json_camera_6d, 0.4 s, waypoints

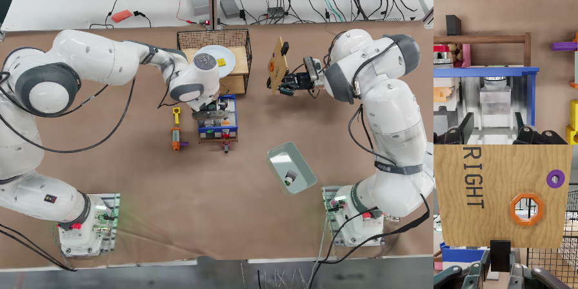R 235 -264 1118, -100 6 -2, -7 -91 40, 26. L -33 -124 1114, 2 39 92, -100 5 0, 51. Camera 1055, -1 -40 -91
{"right": {"position": [0.235, -0.264, 1.118], "rotation": [-0.002, -0.405, -0.914, -0.066, -0.912, 0.404], "gripper": 0.026}, "left": {"position": [-0.033, -0.124, 1.114], "rotation": [0.044, 0.920, -0.390, -0.999, 0.046, -0.003], "gripper": 0.051}}

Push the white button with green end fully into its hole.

{"right": {"position": [0.235, -0.264, 1.118], "rotation": [-0.002, -0.405, -0.914, -0.066, -0.912, 0.404], "gripper": 0.000}, "left": {"position": [-0.033, -0.131, 1.127], "rotation": [0.057, 0.912, -0.407, -0.998, 0.055, -0.016], "gripper": 0.016}}
